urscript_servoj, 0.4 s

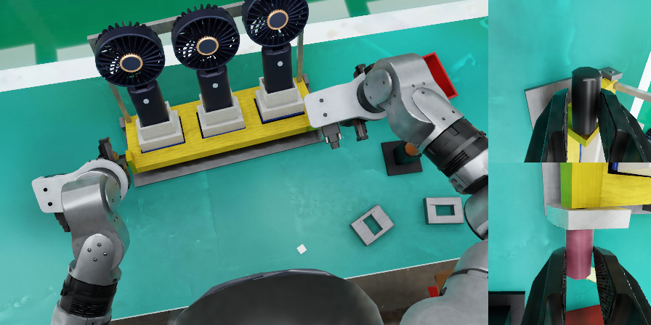R joints -53 -54 48 13 -8 20 67, 320 -177 49, 15 19 -97, 98 8 16, 18. L joints -19 29 -14 -21 -109 -30 82, 301 184 59, 50 4 -86, 86 7 51, 19. Camera 98 16 731, 24 -4 -97, -17 -99 0
servoj([-0.9337, -0.9342, 0.8378, 0.2301, -0.1336, 0.3429, 1.1719]) # right
rq_move(198) # right
servoj([-0.3386, 0.5090, -0.2361, -0.3664, -1.9014, -0.5202, 1.4391]) # left
rq_move(197) # left

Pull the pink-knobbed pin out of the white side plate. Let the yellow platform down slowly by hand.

servoj([-0.9237, -0.9735, 0.8172, 0.3434, -0.1109, 0.1944, 1.1731]) # right
rq_move(255) # right
servoj([-0.3377, 0.4569, -0.1545, -0.3670, -1.8505, -0.4292, 1.4550]) # left
rq_move(255) # left
